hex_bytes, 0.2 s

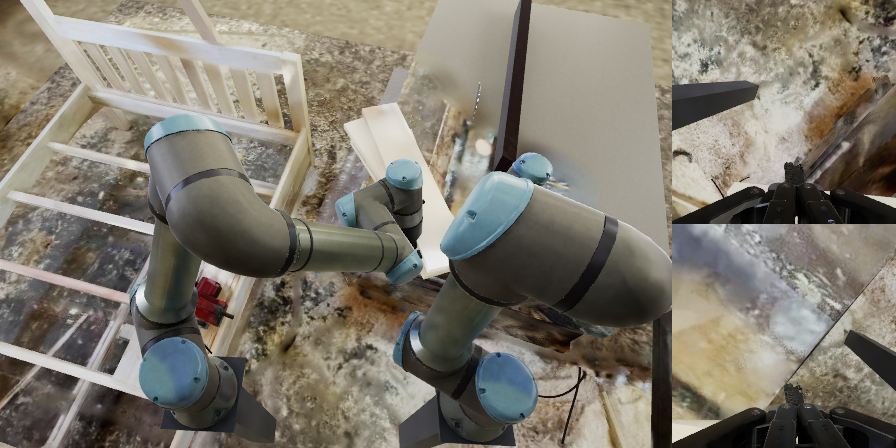R 363 952 549, -15 99 1, 30 5 -95, 0. L 194 959 500, 16 98 -12, -29 17 94, 1. Camera 987, 0 85 53, 100 0 0

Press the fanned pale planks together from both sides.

800800800800800800FFD7EA8017FD800800800FF7
